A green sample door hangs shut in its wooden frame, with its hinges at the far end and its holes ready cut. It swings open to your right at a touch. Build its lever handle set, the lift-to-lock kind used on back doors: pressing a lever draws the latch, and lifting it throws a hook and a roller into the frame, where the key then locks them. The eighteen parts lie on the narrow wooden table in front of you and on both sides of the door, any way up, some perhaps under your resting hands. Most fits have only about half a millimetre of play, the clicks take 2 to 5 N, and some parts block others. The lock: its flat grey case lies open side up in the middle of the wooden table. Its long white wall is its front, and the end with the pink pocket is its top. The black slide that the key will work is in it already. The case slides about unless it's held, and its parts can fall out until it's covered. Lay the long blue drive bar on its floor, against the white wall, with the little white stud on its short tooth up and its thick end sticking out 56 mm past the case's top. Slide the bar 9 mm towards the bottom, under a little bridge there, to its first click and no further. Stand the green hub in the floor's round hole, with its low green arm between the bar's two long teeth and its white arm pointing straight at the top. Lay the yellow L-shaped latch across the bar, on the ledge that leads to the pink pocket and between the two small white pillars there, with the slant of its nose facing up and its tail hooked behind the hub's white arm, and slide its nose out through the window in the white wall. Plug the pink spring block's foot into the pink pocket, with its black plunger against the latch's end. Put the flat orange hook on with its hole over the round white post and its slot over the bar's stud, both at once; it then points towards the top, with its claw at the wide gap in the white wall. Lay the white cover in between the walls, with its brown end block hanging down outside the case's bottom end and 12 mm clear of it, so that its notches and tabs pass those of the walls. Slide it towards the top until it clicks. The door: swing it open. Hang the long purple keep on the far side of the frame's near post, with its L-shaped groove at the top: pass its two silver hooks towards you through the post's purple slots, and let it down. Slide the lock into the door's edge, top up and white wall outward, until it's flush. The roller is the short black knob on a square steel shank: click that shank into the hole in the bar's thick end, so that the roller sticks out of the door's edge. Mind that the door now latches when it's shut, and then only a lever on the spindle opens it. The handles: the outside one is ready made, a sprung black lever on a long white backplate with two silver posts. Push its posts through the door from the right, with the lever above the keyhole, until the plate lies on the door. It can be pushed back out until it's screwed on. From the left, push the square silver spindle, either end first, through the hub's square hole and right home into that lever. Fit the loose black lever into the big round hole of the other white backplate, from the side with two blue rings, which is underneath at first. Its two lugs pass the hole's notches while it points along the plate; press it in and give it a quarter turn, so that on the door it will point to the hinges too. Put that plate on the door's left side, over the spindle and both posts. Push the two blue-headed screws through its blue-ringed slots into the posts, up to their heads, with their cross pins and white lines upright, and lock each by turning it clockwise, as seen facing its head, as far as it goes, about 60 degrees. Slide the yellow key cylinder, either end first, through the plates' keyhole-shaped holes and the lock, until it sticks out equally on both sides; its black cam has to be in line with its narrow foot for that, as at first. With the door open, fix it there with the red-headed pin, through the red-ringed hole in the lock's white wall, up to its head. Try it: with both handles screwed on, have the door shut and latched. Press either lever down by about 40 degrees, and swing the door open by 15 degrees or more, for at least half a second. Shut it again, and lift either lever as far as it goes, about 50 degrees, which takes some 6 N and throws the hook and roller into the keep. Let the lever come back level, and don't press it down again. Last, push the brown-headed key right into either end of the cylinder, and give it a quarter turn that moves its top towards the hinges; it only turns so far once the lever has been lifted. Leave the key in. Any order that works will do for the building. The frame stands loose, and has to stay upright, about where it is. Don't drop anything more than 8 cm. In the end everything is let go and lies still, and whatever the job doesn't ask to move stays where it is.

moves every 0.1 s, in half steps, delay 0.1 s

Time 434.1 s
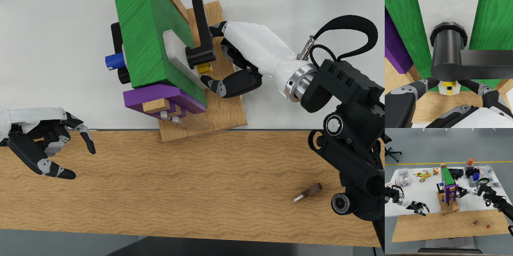C577 R466674290414549484481500598024e536632210 L420672257573532439524572565050e342601225

hold
hold
hold
hold
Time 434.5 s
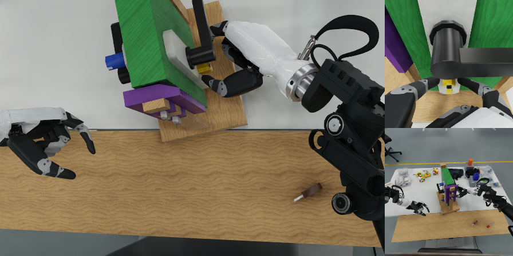C577 R466675290414549484482500598024e536632210 L420672257573532439524572565050e342601225

R502500500
R506500501
R512500503
R518500504
R542504496500498496500
R563510490501498492500
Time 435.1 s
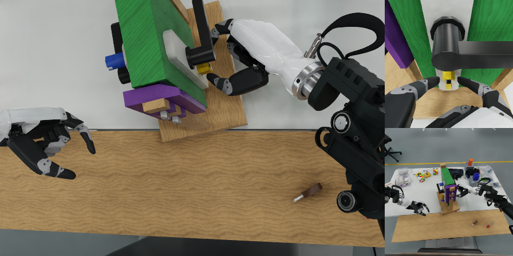C577 R470674290415549483481500598024e538631209 L420672257573532439524572565050e342601225

R554510493501500494500
R544516474503496490500
R546522454505494484500
R556524449504496482500
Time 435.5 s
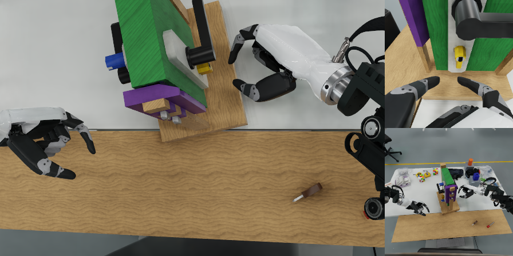C577 R480676286419557483478498598024e544629205 L420672257573532439524572565050e342601225

R555526447504496482500
R555526447504494482500
R555528447504494482500
R556526449504496482500
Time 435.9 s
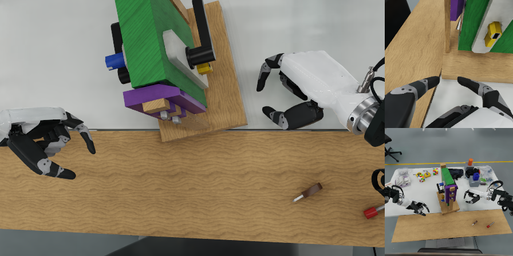C577 R490681276428568483474496596024e553627197 L420672257573532439524572565050e342601225

R553524447504496482500
R553524445504494480500
R553526445504494480500
R555524447504496482500
